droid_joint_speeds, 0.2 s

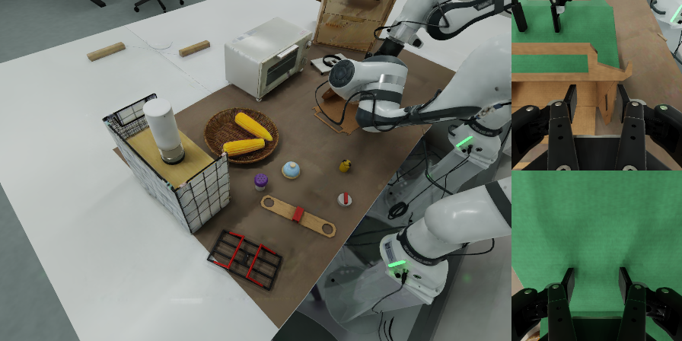R joints 9 1 21 -125 23 136 114, 472 -26 134, 5 34 -94, -99 13 0, 51. L joints -32 -13 19 -141 -57 115 118, 403 119 157, -12 -78 -61, -99 14 2, 44. Camera 241 956 716, 35 -45 -82, -73 -68 6

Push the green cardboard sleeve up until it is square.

[0.00, -0.02, 0.00, 0.02, 0.00, -0.04, 0.01, 0.43, -0.01, -0.13, -0.07, -0.32, -0.05, 0.23, 0.10, 0.50]
